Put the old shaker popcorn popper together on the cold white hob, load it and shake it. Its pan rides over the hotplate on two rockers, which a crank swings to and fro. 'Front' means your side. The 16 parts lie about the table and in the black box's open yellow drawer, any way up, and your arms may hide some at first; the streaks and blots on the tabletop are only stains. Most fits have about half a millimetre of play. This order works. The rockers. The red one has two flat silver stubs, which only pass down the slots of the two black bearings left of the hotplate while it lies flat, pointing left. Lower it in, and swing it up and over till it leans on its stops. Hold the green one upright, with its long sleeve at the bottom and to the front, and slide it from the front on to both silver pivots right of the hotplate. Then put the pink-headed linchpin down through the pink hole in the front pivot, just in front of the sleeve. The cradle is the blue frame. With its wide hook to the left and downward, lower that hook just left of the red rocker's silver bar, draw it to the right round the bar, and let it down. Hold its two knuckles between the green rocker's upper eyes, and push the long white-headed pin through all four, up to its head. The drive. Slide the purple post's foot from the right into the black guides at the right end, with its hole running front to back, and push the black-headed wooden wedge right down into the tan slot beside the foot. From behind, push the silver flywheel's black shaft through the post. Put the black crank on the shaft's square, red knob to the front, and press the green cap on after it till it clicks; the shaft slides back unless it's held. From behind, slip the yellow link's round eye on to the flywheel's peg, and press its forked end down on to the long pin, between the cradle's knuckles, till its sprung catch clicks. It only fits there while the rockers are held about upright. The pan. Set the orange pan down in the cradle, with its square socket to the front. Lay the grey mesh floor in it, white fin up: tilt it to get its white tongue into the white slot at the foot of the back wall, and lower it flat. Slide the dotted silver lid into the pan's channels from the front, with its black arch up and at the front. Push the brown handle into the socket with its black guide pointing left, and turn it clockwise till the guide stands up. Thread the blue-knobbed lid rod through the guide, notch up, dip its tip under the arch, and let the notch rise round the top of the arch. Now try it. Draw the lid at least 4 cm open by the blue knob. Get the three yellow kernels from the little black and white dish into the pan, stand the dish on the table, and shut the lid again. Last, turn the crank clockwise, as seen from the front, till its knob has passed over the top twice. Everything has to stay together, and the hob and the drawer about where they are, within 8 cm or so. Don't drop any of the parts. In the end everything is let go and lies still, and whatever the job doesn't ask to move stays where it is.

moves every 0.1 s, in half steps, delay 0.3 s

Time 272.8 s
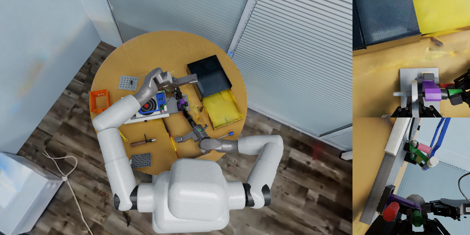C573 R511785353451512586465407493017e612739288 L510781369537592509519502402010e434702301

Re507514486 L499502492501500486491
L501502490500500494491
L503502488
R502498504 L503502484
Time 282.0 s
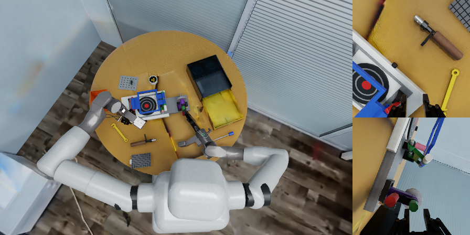C573 R514783346450510586465407490025e620747274 L439783330515599497442506419028e392697261

R500504496 L454534475504514506500
R498504496 L471524484502508504500
R498502496 L479522486502506502500
R498502496 L479522488502508502500
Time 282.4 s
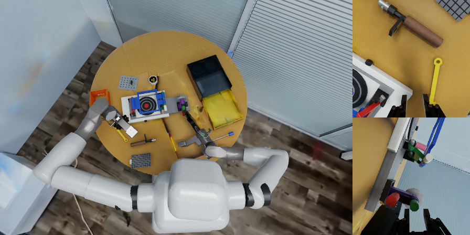C573 R515783346451510586465407491025e620747273 L428790324507600498433503426028e389697256

R498502496 L477524484502506504500
R498502496e503508488 L481518489
R498502496e503508488 L487516491500504500500
R502504498 L488512493500504500500
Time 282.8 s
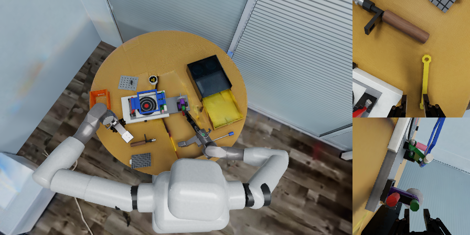C573 R515784346451510586465407491025e620747273 L423793322504600499428502430028e388699253

L486512495502502502500
L488512495
L490512493500502500500
L490510493500504502500
